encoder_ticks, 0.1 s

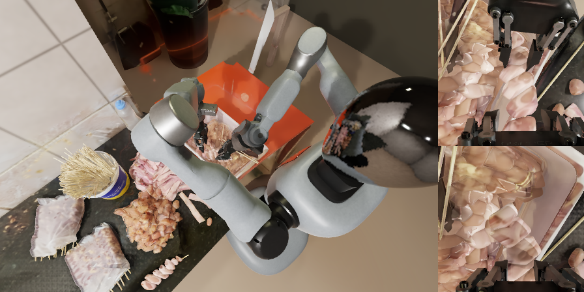R joints -148 -76 96 122 -36 3 -56, 336 102 84, 31 34 -89, -56 82 12, 29. L joints 119 77 -58 -92 -53 -12 67, 392 135 137, -30 7 -95, -62 75 26, 51. Camera 54 314 1003, 32 -25 -92, -61 -79 0
361,1187,3139,3439,1639,2080,1412,29,3402,2929,1388,1006,1446,1910,2811,51

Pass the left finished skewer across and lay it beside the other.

361,1187,3139,3439,1639,2080,1412,19,3409,2928,1392,1000,1453,1913,2798,59
